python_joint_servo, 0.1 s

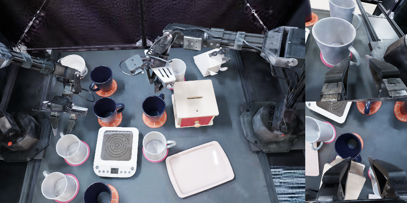R joints -23 11 -1 18 71 -49, 112 -32 167, -22 25 -94, 92 38 -11, 37. L joints 39 12 48 -32 86 147, -15 310 67, -85 23 -47, 13 96 24, 30. Camera -285 -27 839, 45 0 -89, -3 -100 -2
right.servo_j([-0.408, 0.200, -0.013, 0.322, 1.231, -0.856])
right.gripper.move(0.037)
left.servo_j([0.679, 0.218, 0.838, -0.554, 1.506, 2.561])
left.gripper.move(0.030)

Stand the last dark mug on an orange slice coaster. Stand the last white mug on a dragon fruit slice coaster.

right.servo_j([-0.414, 0.169, -0.087, 0.310, 1.312, -0.830])
right.gripper.move(0.038)
left.servo_j([0.679, 0.218, 0.839, -0.554, 1.504, 2.561])
left.gripper.move(0.031)
